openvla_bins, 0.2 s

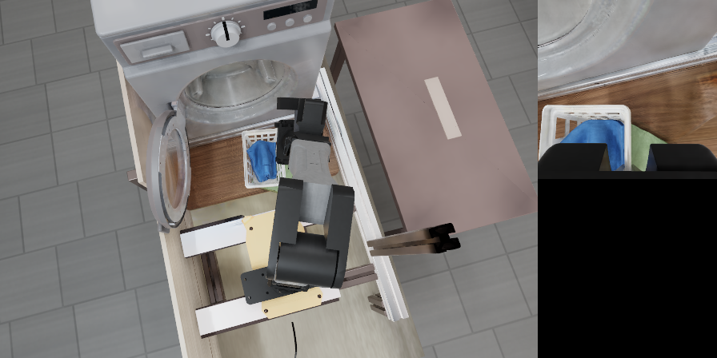R 32 -55 879, -25 -20 95, 97 -1 26, 5. Camera 933, 0 -23 -97

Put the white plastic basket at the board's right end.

165 118 130 128 128 128 0
